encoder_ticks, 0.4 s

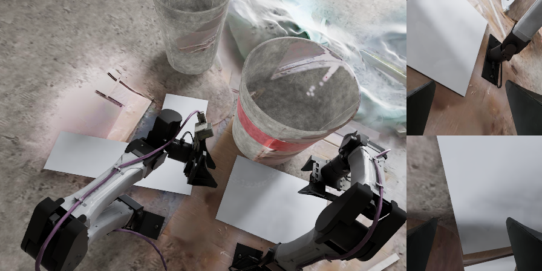R joints -18 110 80 -71 1 75, 296 -293 56, -17 3 -98, -98 5 17, 87. L joints -15 64 35 -9 67 -6, 186 17 175, 6 -97 -23, -74 -20 64, 87. Camera -5 21 844, 40 8 -91, 30 -95 5
1845,3294,2961,1245,2062,2907,87,1877,2776,2449,1951,2814,1977,87

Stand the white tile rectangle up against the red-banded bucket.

1848,3298,2961,1246,2071,2913,87,1874,2767,2450,1945,2834,1977,87
